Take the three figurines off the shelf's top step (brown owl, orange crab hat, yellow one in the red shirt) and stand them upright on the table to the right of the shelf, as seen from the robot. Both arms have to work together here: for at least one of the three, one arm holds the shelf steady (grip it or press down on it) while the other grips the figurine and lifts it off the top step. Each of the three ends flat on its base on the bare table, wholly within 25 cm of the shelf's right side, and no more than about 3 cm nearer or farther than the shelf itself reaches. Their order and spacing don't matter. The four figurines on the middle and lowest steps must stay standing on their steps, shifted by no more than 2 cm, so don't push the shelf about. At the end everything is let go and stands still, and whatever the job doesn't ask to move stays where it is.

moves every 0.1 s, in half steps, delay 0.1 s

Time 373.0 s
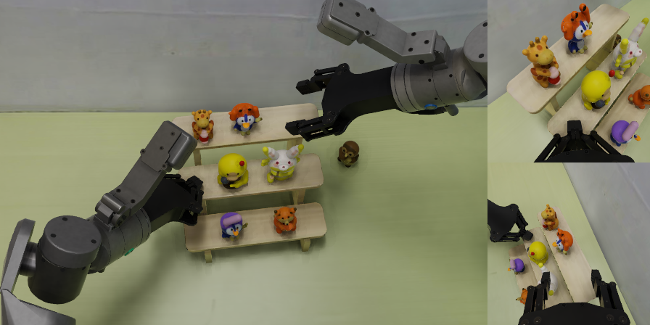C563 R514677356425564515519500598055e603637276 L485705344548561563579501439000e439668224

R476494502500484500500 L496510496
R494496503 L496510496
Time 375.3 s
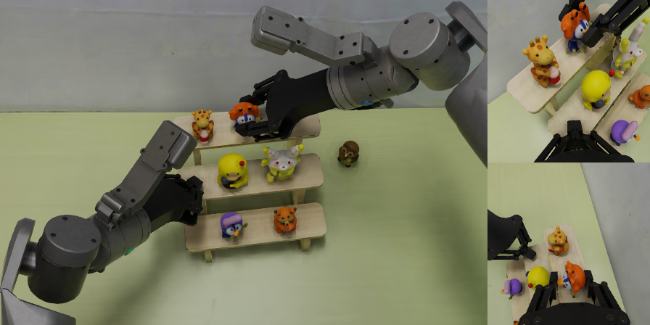C563 R500686358424564510512500599035e588636281 L485705344548561563579500439000e439668224

R500490498 L498506498
R500478500 L498506498
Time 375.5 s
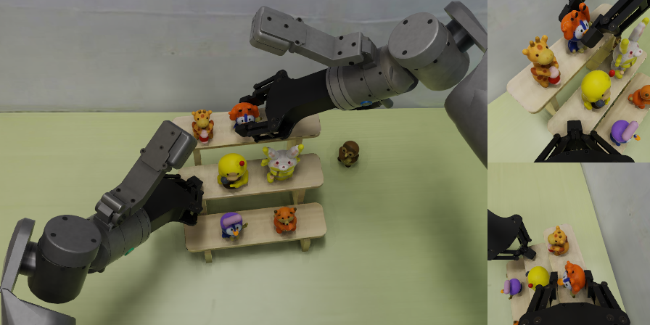C563 R500686357424565510512500599035e588636281 L485705344548561563579500439000e439668224

R500462500 L496508496
R498452502 L496508496
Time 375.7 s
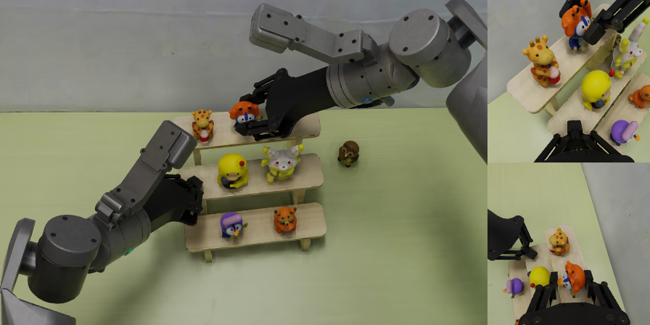C563 R500683357425565509512500599035e589635282 L485705344548561563579500439000e439668224

R498468502 L498508498
R500488502 L498508498
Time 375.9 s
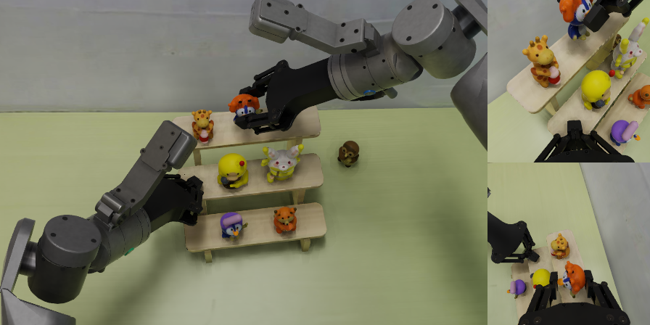C563 R500680357424565510512500599035e590635282 L485705344548561563579500439000e439668224

L496508496
L496508496
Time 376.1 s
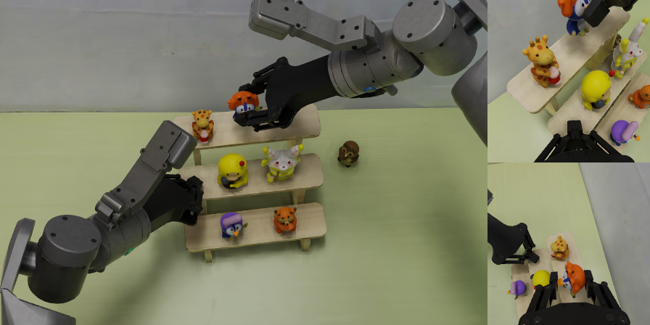C563 R500679358424565510512499599035e591635282 L485705344548561563579500439000e439668224

L498506496
L498506498
L496506498
L496508496
R530498503500514502490 L498508496
R562500504500526500490 L496508496
R596508503500538500490 L496508496
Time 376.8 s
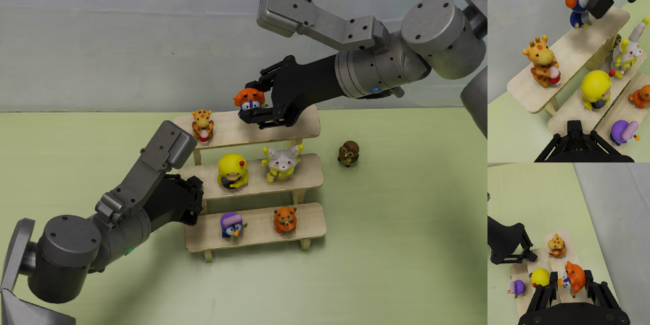C563 R506679359426565517522499598035e596637278 L485705344548561563579500439000e439668224

R610506502500546500490 L498508496
R619510499500550500490 L498508496
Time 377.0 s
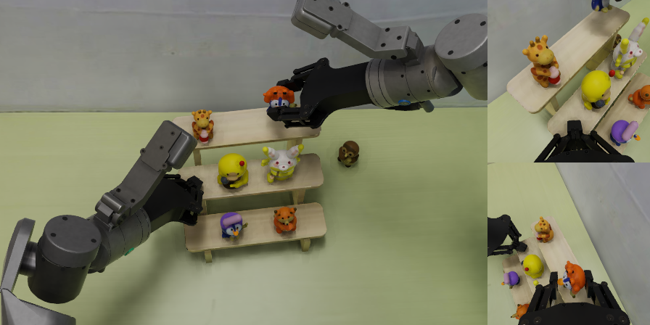C563 R518679360430565530539499592035e605642271 L485705344548561563579500439000e439668224

R615510496500548500490 L496508496
R594538486500546500490 L496508498
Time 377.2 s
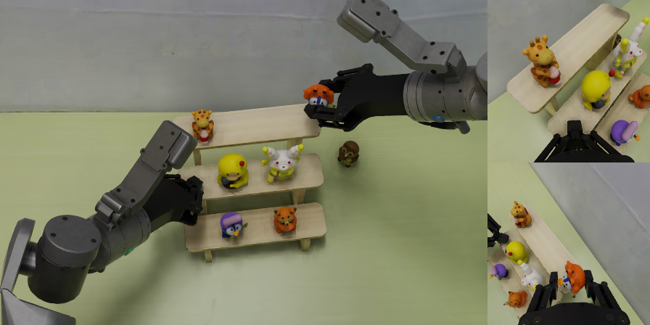C563 R527679360435565539551499586035e610645265 L485705344548561563579500439000e439668224

R572558478500544502490 L498508498
R542594460496538502490 L498506496
